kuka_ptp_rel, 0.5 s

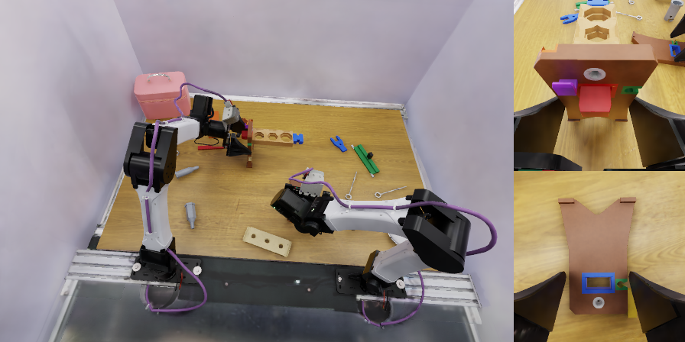R joints 62 86 40 -21 48 60, 224 -104 40, 77 -12 -62, -16 -99 0, 86. L joints -8 119 79 -7 77 46, 422 86 114, 1 -98 -18, -100 -1 0, 82. Camera -171 36 843, 54 2 -84, 6 -100 2

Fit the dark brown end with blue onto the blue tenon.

R: PTP_REL {A1 -0.90, A2 0.43, A3 -0.46, A4 1.97, A5 -0.37, A6 -1.31}
R: GRIP(86.3)
L: GRIP(40.6)
